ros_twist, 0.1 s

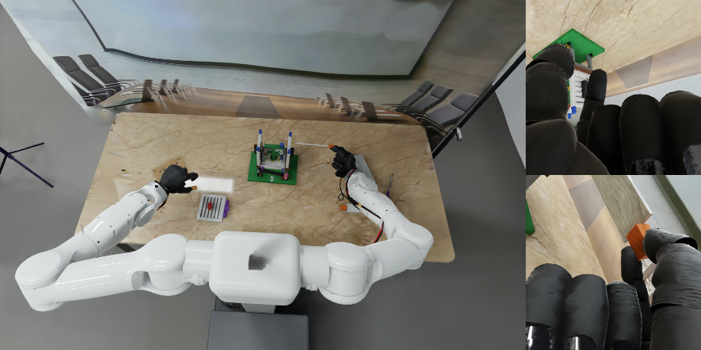R 582 -287 173, 74 44 51, -56 -2 83, 14, tips 13 -133 184, 13 -157 184, -3 -130 114, 11 -124 105, 25 -126 96. L 350 269 240, 8 -45 -89, 97 -17 17, 25, tips -15 140 200, -14 162 188, -25 138 99, -4 131 97, 12 130 94. Camera -166 -34 1308, 47 3 -88, 5 -100 -1

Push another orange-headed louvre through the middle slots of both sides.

right_twist: {linear: {x: 0.008, y: 0.023, z: -0.011}, angular: {x: 0.00, y: 0.00, z: 0.00}}
right_gripper: {position: 0.000}
right_thumb: {thumb_x: 0.000, thumb_y: 0.000, thumb_z: 0.000}
right_index: {index_x: 0.000, index_y: 0.000, index_z: 0.000}
right_middle: {middle_x: 0.000, middle_y: 0.000, middle_z: 0.000}
right_ring: {ring_x: 0.000, ring_y: 0.000, ring_z: 0.000}
right_little: {little_x: 0.000, little_y: 0.000, little_z: 0.000}
left_twist: {linear: {x: 0.000, y: 0.000, z: 0.000}, angular: {x: 0.00, y: 0.00, z: 0.00}}
left_gripper: {position: 0.027}
left_thumb: {thumb_x: 0.000, thumb_y: 0.000, thumb_z: 0.000}
left_index: {index_x: 0.000, index_y: 0.000, index_z: 0.000}
left_middle: {middle_x: 0.000, middle_y: 0.000, middle_z: 0.000}
left_ring: {ring_x: 0.000, ring_y: 0.000, ring_z: 0.000}
left_little: {little_x: 0.000, little_y: 0.000, little_z: 0.000}
